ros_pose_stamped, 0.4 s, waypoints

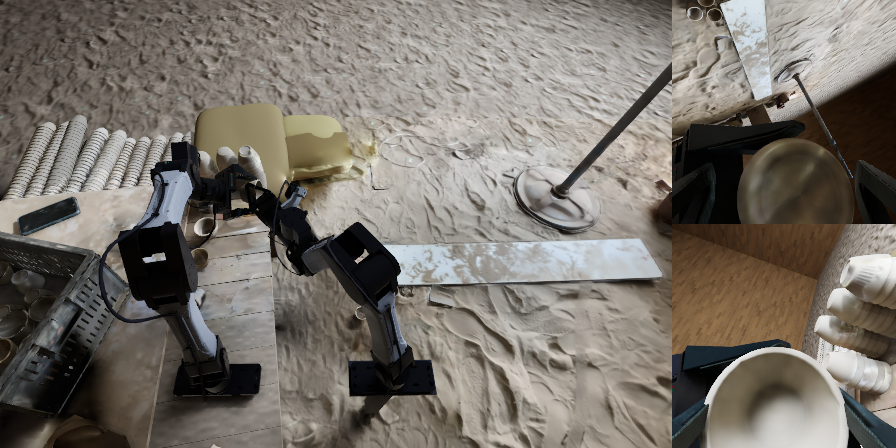R 420 137 703, 77 63 11, 28 -18 -94, 67. L 415 145 697, 32 -76 -56, 91 7 42, 86. Camera -187 -48 1427, 57 -3 -82, -2 -100 2
right_pose: {position: {x: 0.4197, y: 0.1371, z: 0.7027}, orientation: {x: -0.640, y: 0.188, z: -0.422, w: 0.614}}
right_gripper: {position: 0.0666}
left_pose: {position: {x: 0.4149, y: 0.1447, z: 0.6974}, orientation: {x: 0.665, y: 0.583, z: -0.147, w: 0.443}}
left_gripper: {position: 0.0865}

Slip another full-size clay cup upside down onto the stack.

right_pose: {position: {x: 0.4192, y: 0.1377, z: 0.7030}, orientation: {x: -0.637, y: 0.187, z: -0.424, w: 0.616}}
right_gripper: {position: 0.0636}
left_pose: {position: {x: 0.4161, y: 0.1446, z: 0.7049}, orientation: {x: 0.669, y: 0.577, z: -0.131, w: 0.449}}
left_gripper: {position: 0.0781}
